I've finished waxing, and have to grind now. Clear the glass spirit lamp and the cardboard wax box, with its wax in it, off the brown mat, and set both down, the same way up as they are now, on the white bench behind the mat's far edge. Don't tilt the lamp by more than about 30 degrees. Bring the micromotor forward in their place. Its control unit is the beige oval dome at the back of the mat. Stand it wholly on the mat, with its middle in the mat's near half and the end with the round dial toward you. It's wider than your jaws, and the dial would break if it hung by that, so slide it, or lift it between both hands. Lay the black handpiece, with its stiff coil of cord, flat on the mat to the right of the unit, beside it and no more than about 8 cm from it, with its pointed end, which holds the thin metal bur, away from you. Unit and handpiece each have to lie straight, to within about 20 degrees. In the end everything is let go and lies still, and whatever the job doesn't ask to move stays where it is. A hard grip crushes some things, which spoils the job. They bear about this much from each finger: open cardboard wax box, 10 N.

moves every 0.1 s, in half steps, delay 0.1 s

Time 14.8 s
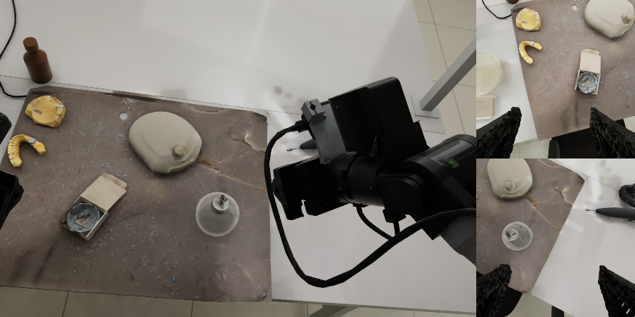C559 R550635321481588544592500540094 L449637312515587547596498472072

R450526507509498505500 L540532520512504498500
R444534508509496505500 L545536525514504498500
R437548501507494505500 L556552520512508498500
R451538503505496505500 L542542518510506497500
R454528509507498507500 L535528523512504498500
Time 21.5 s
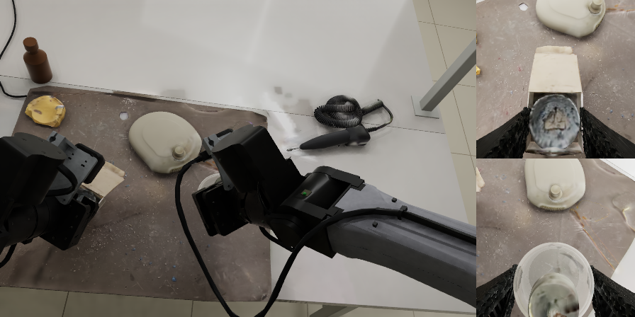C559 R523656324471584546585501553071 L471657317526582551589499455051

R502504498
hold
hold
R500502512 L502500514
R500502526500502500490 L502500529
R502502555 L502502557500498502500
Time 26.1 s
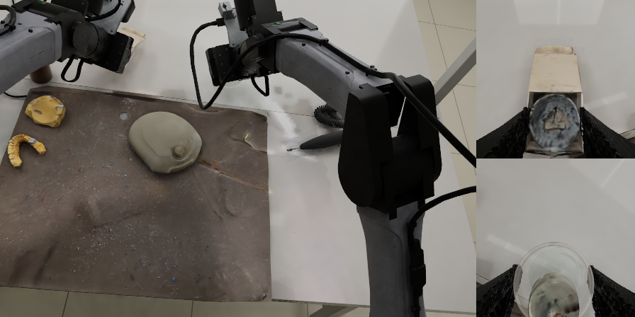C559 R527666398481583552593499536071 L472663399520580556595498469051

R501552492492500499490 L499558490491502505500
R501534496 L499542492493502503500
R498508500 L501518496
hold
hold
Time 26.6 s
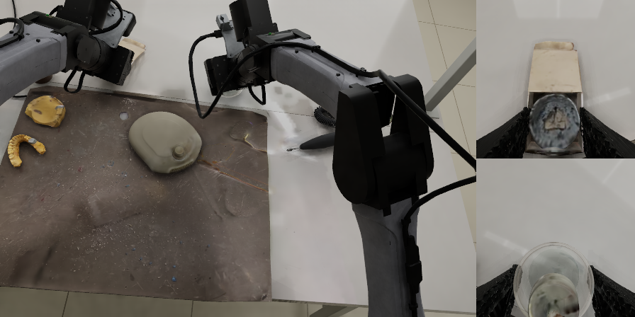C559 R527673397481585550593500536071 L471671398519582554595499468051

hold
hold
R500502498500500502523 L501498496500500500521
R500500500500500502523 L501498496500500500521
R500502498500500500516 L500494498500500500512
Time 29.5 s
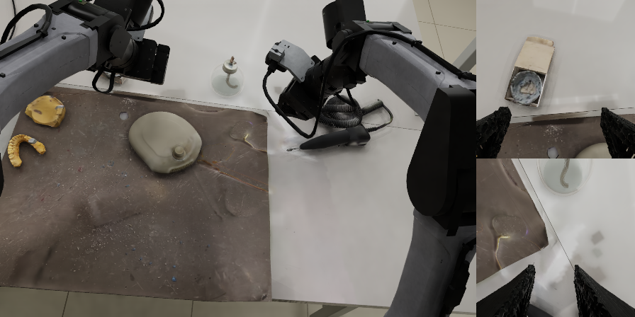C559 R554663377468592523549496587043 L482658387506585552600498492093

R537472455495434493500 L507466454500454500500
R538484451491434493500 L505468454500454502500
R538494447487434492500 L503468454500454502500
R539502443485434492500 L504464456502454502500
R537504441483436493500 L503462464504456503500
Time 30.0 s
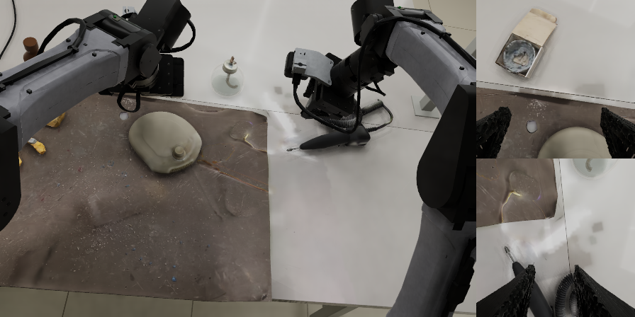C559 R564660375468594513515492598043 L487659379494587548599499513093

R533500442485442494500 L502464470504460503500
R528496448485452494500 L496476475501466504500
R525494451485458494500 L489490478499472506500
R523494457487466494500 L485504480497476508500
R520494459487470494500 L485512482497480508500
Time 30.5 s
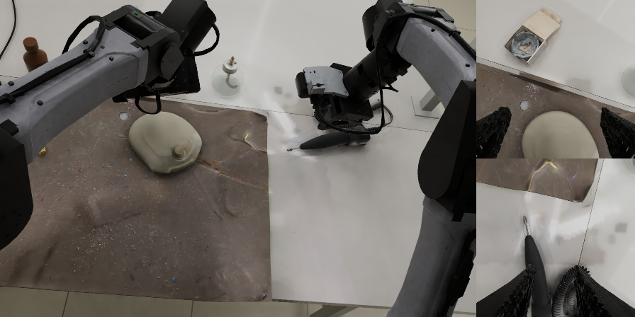C559 R569661371470595502487494599043 L491653375489586549596496529093

R520496459485474494500 L486514484497482510500
R516494460485476494500 L490514486497484510500
R516494462485478494500 L490514486497486510500
R518494462484480496500 L490514486497486510500
R513492464486484496500 L488514488497488510500
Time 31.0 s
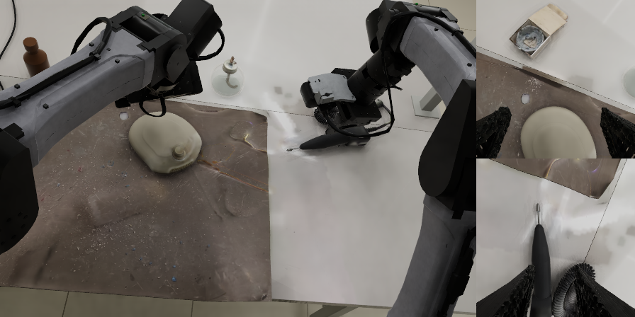C559 R572662369472596498474495596043 L491653373486587548594496534093

R509492467486490498500 L487512492497490510500
R505492466486492498500 L487512494497492510500
R503492468484494498500 L487510494499492510500
R503492468484496498500 L485510494499494510500
R501490468484496498500 L487512494499494508500
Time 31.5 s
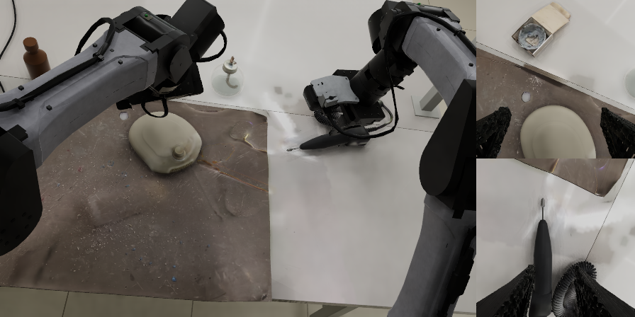C559 R573662369473596497470495595043 L491653373484587547593497537093

R500492470486496500500 L491508495497496506500
R500494474488498500500 L494508497
R499498478490498501500 L498504498
R500498486494500499500
R499500492 L502494500
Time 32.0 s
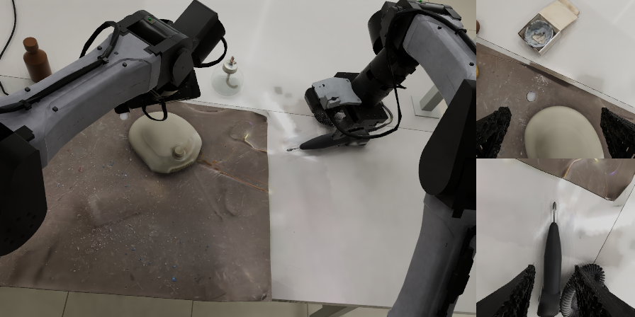C559 R573661366474596491468500595043 L489656372480587545592501539093

R500500498 L502492502
L502492502
L502494502
L502494502
L502496500
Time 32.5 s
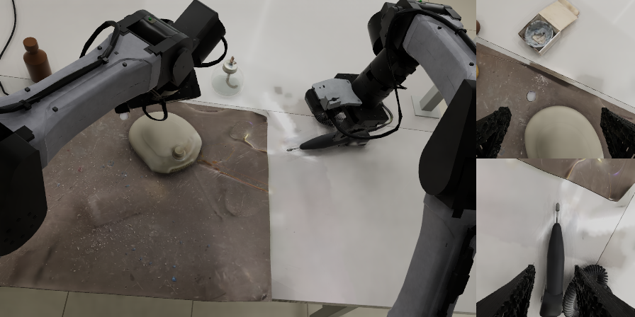C559 R574661365474596490468501595043 L489655372480587546592501539093

L502496500
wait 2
R500510502 L502510502498502498500
R500520502500502500500 L501524504494502497500
R501536504 L503544507489502494500
R503544508502504500500 L505560507483504493500
R503548510 L505570505481504493500
R502544512502506500500 L498568502481504493500
R502542512502506500500 L492556497482504495500
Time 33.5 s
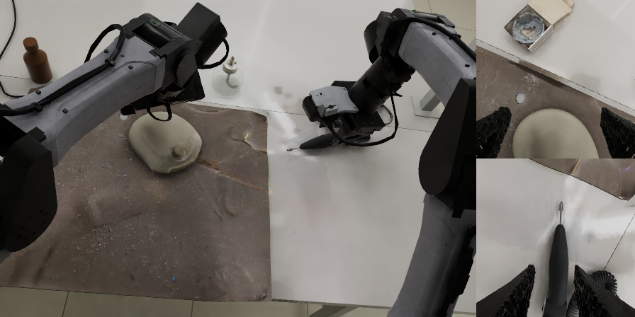C559 R574666364474596489468502595043 L491660374482589543592500539093

R502536512502506500500 L494544499486504496500
R503534510 L498540500488504496500
R503530510 L498540500490504497500
R501532508 L498542500490504497500
R501532506 L496542499492504499500
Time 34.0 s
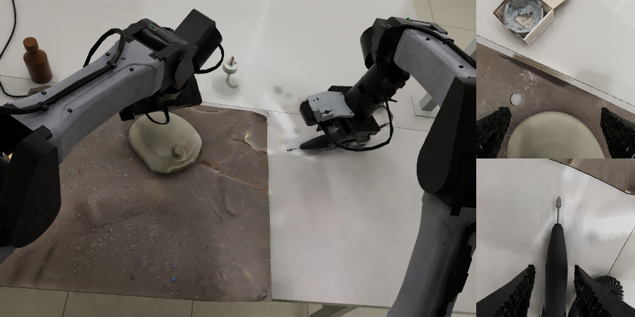C559 R574670365474596490469501595043 L491665374484590539592500538093

R501532506 L494548497492504499500
R501528506 L494546497492504499500
R501522506 L492544497492504499500
R501518504 L494534499492504499500
R501516504 L496532501494502499500
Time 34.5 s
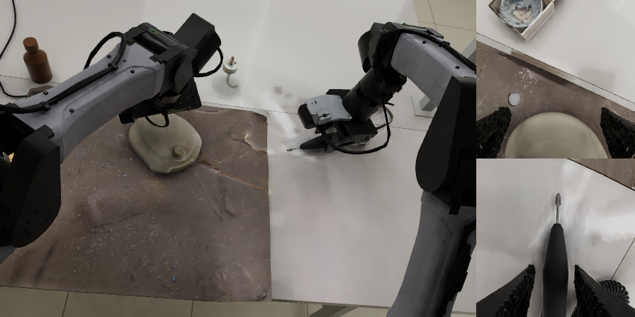C559 R574672365474596491469501595043 L491667373484591539592500538093

R501516504 L494532499494502499500
R501516504 L494530499494502499500
R502514502 L496528499494502499500
R502510502 L496524499494502499500
R500504502 L498516498
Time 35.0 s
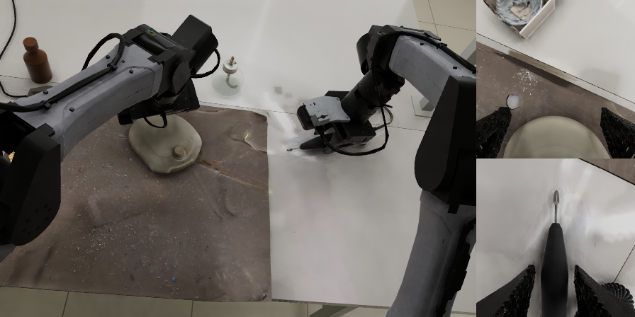C559 R574674365475596490470502595043 L490669374484592537593500538093

L502506498
L502498498
L502496500
L500496498
L500494500
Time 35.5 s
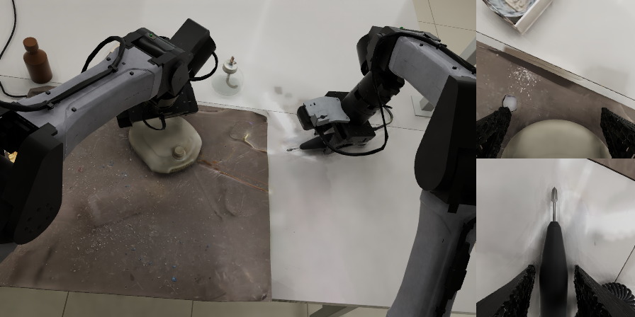C559 R574674365474596491471501596043 L490672373485592536593501537093

L500494500
L500494500
L502494500
L500494500
L500494500
L500494500
L500494500
L500494500
L500496500
L502494500
L502494500
R500498500500500500466 L505496495
R500500500500500500466 L508494489
R500500500500500500482 L511496479502504500500
R500500500500500500483 L511494469500508500500
R500500500500500500483 L519490454500518498500
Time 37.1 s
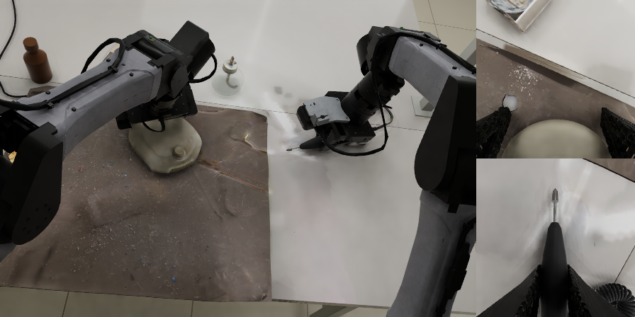C559 R574674365474596491471501596027 L490672373485592536593501537093

R500500500500500500483 L525490441498528500500
R500492500 L527492427494538499500
R500484500 L530492420494546497500
R500464500 L527494415492550497500
R500446500 L523494414492552497500
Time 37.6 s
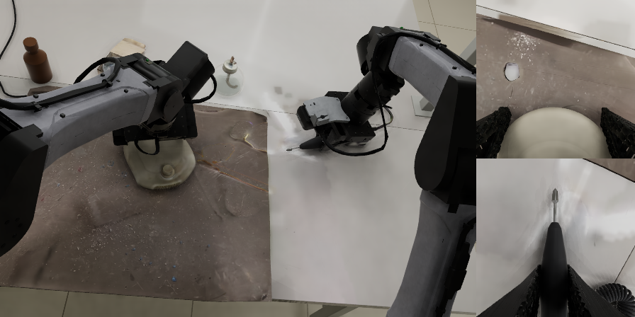C559 R574674365474596491471501596027 L492672361491593537598501522093

R502424500 L518494416492554497500
R501408506 L514494419493552495500
R501418508 L513494437495540495500
R501430504 L512494445495536495500
R502440500 L509494451496534497500
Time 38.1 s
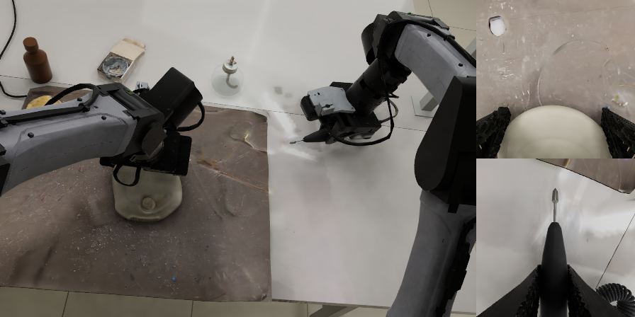C559 R574668365474596489471504596027 L492672348500594534600502495094

R502442502 L506494448496532497500
R503442508508500499490 L505494452496526497500
R503446510510500499490 L504494458494522497500
R503450510510500499490 L504494462496520497500
R503454508510500499490 L502494462496518497500
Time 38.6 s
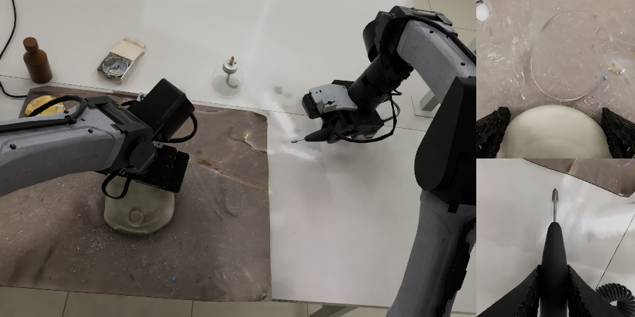C559 R574666364474596487471506596027 L492672342505594532598502482094

R503454510510500499490 L500494462496518497500
R503454510510500499490 L501494466494516497500
R503456510510500499490 L501494468496514497500
R503462508510500499490 L501494468496514497500
R501470504508500499490 L500494470496510497500
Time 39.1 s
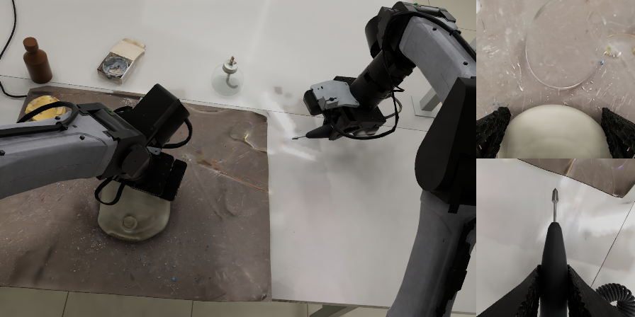C559 R574663365474596488471504596027 L492672339507595532597501475094

R502480502 L502494474496508497500
R500494502 L503496478496506497500
L501496478496506497500
R500506502 L501496478496506497500
R500506502 L502496476494506499500
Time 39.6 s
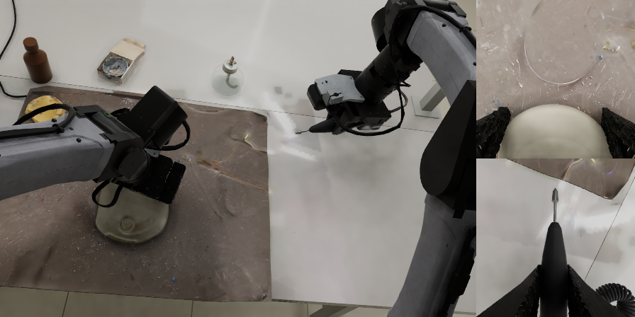C559 R574659365474596491471501596027 L491672338508595532596501473094

R500506502 L503496482496504497500
R500506502 L504496488
R500506502 L503496490
R500506502 L503496496
R500506502 L502496498
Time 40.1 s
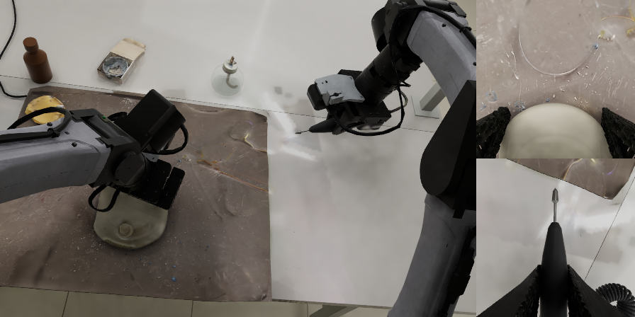C559 R574659365474596491471501596027 L492672335509595530596500470094

R500506502
R500506502
R500504502
R500506502 L501498504
R500504502 L501498504
R500504502 L501498504
R500504502 L501498504
R500504502 L501498504
R500504500 L501498504
R500504500
R500504500
R500504498
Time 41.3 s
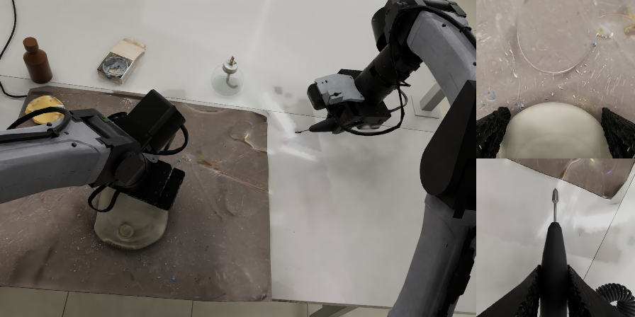C559 R574659366474596492471501596027 L492672335509595529595500470094

R500504498
R500504498
R494504497498504500490 L503488508
R491504495498508500490 L504480515
R475504488498522500490 L507454519
R464504483498534500490 L507436523
R451494479500542500490 L501418518
R445474488506544501490 L495408509
R454462499512540502490 L490414503
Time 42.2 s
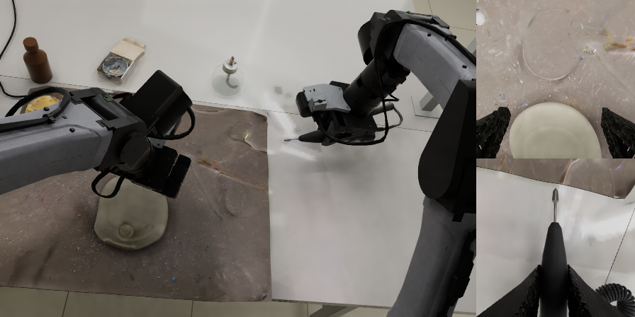C559 R570665362474596490486507599027 L494663337510595529595499470094

R457464502512542502490 L471422494502498502500
R456474498508544503490 L450432485504494503500
R456480494506542503490 L440440481504492503500
R454480493506542503490 L422452478506488501500
R456476496508542503490 L411468475506486503500
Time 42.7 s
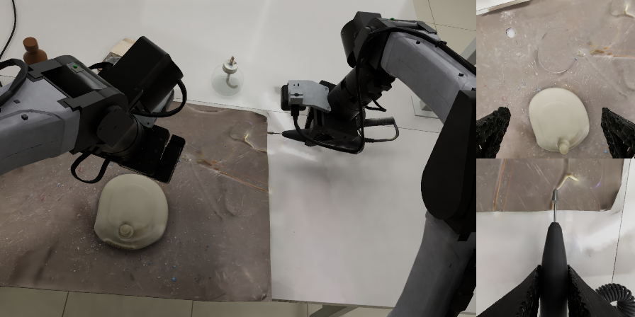C559 R563663359475597498509505600027 L490646335512594533596498472094

R458474496510542503490 L403480472505484505500
R470474500510532503490 L429488486505488505500
R471476502510532501490 L431484488507488505500
R469478502510534501490 L425482485509488505500
R464480497508538499490 L408478478509486505500
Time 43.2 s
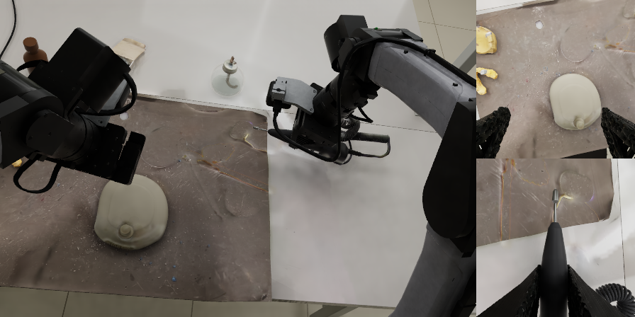C559 R556662357474597503528505596027 L477640329511593536598497478094

R472480498508530499490 L427480489509488505500
R472478500510534499490 L429480490509488507500
R470480500510540499490 L425486485509490507500
R472480498510540497490 L422492482507490509500
R460478496510544499490 L431488488507492509500
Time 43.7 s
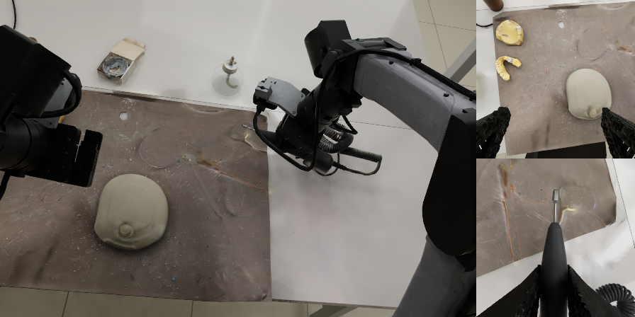C559 R550663354476597507546505589027 L464634324510590542599495487094

R456478498510552499490 L446490494507496509500
R452478495510558497490 L462504498503498510500
R448478494512562498490 L472512500501498510500
R448478494512564500490 L479512503499500510500
R452480497512566500490 L481512505501500510500
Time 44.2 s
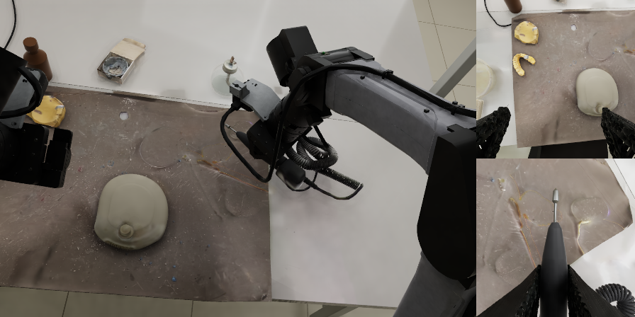C559 R539663349481597512568504573027 L458630322509589545599495490094

R456478500512568500490 L481512505501500510500
R456480498512568500490 L483512508501500510500
R456480498512568500490 L485510506501500508500
R454478499512568500490 L489506506
R455480503512568500490 L495506505
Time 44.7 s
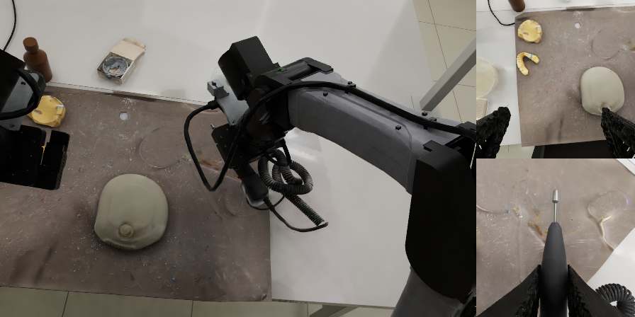C559 R529662343488598518589502546027 L456631322506589545599498490094

R456482508512570498490 L499502506
R465494507508568497490 L501502506
R475510502505566495490 L503502505
R486534498503550492490 L503502505
R490546499503534492490 L503502505
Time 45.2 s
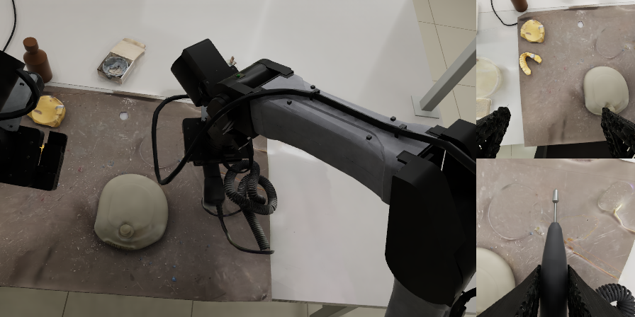C559 R518661341494597525599503513026 L456632323505589545599500490094

R492548503505522493490 L501502504
R497536506505514495490 L502502502
R501534510507508495490
R505536509507506495490
R507542507505504493490
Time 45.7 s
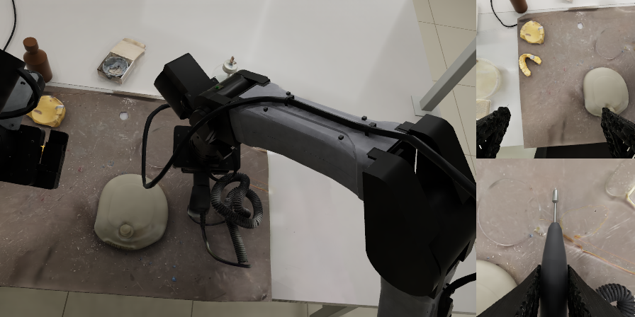C559 R516666340497597525600502502026 L456632323505589545599500490094

R507544505503504492490
R507538505505504493490
R507536505505504495490
R508534503505502495490
R507536505505502495490
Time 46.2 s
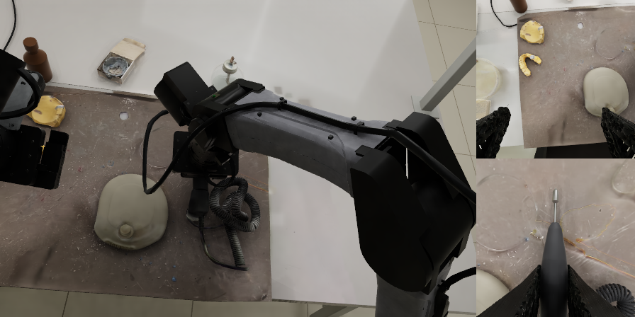C559 R516670340498597525600502502026 L456632323505589545599500490094

R508532503505502493490
R508526503503502492490
R508522503503502492490
R508518503505502493490
R508518503505502493490
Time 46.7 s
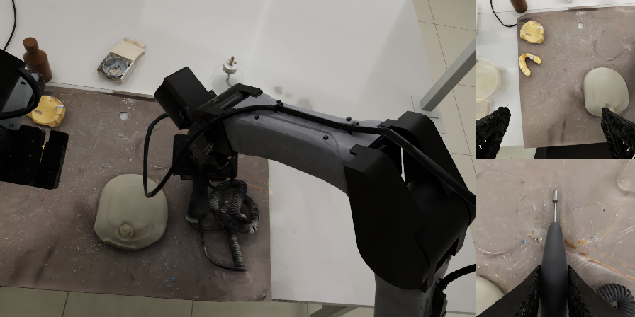C559 R516672340498597525600502502026 L456632323505589545599500490094

R508518503505502493490
R508516501503502494490
R506512501
R504504503
hold
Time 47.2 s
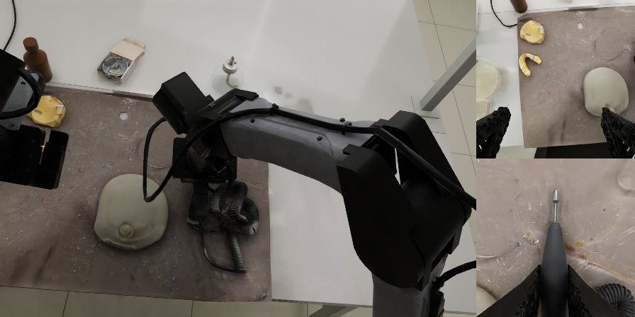C559 R517674340500596526600500501026 L456632323505589545599500490094

hold
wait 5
R502500502500500500517
R502500502500500500517
R500488500500500500514
R499478494
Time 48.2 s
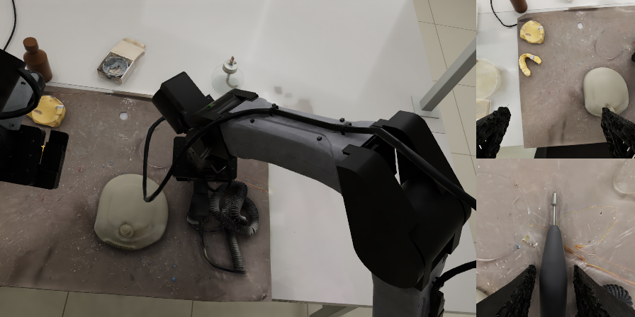C559 R517674341501596528600499501042 L456632323505589545599500490094

R499450494
R499422496
R499390496
R503368494
R537360483507498505540
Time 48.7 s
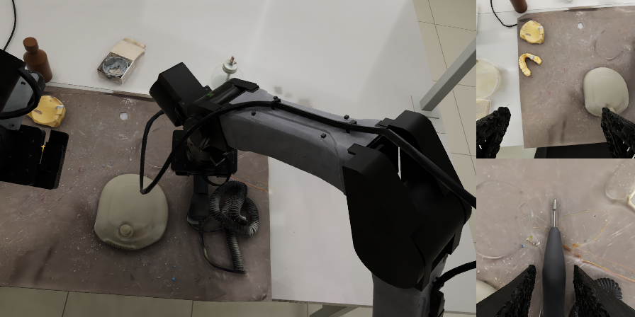C559 R517669342502596528600497500042 L456632323505589545599500490094

R566356475514496504540
R600364468520494503532
R624380468522494501512
R624400468522492499506
R611408472522490499500
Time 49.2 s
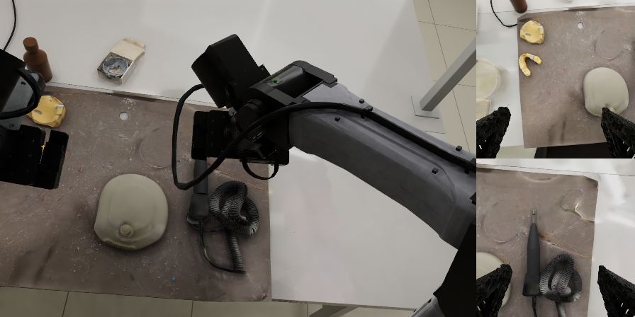C559 R530647339500592539600500499092 L456632323505589545599500490094

R578426477516488498500
R555442484512488500500
R530466486506488499500
R518482485502490498500
R510482487500492500500
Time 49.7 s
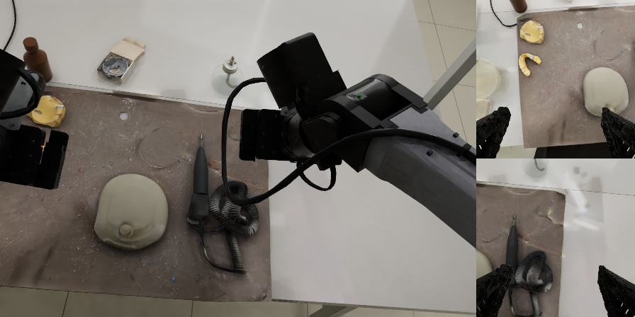C559 R543637337500588547600499501092 L456632323505589545599500490094

R506478489502494502500
R505478491502494502500
R505478491502494502500
R505480491
R503484492
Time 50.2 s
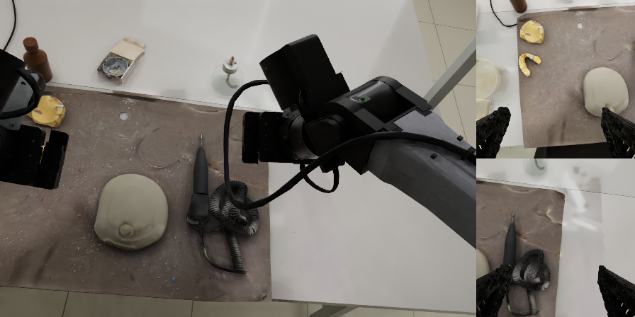C559 R544636336500588548600498503092 L456632323505589545599500490094

R499494494
R496500497
R494500499
R494500501
R496498501
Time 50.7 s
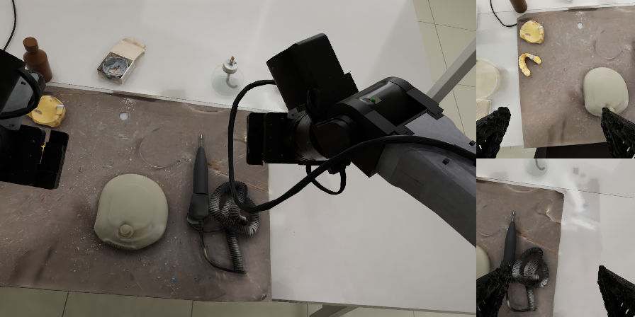C559 R545635335499588547600499505092 L456632323505589545599500490094

R498498502
hold
hold
R499498504
R499498504
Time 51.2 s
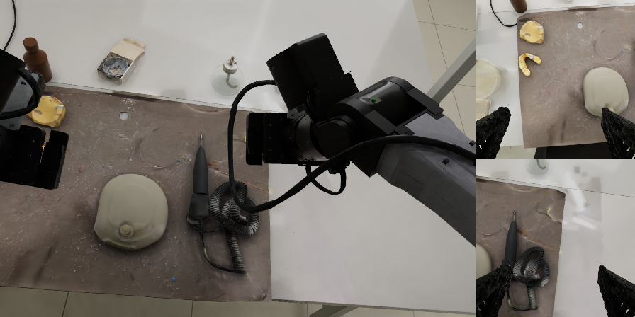C559 R544635335498588547600499505092 L456632323505589545599500490094

R497498504
R498498502
R498498502
R498498502
R498498502
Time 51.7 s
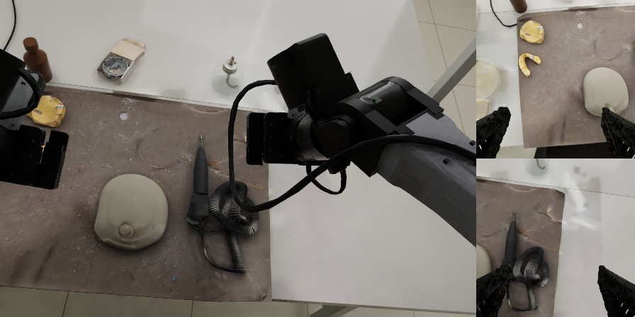C559 R545635335498588547600499505092 L456632323505589545599500490094

R498498502
R498498502
hold
hold
hold
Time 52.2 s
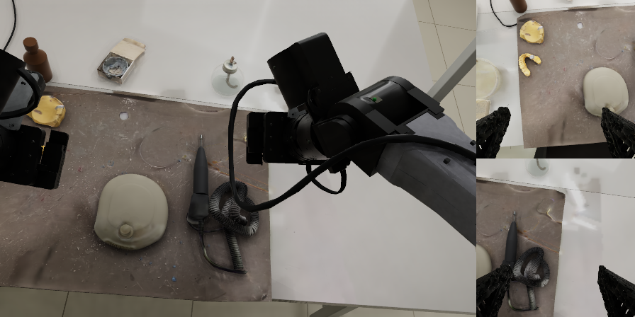C559 R544635335498588547600499505092 L456632323505589545599500490094

done
